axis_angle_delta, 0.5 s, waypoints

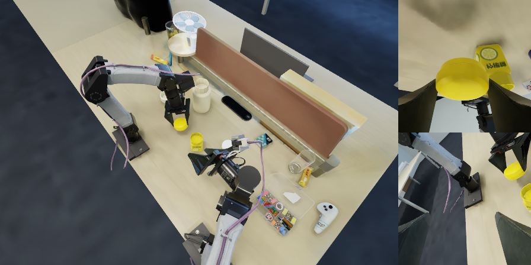R 146 -54 274, 0 100 1, 78 1 -63, 86. L 213 186 106, 4 -23 -97, 80 -57 17, 64. Camera -23 -273 877, 30 41 -86, 79 -61 -1

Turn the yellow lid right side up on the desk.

right position: -0.2 -0.3 -1.5; rotation: -0.45 0.89 0.00 2.4; gripper: 8.7
left position: 1.8 2.0 -5.7; rotation: 0.95 0.24 0.19 14.2; gripper: 2.3
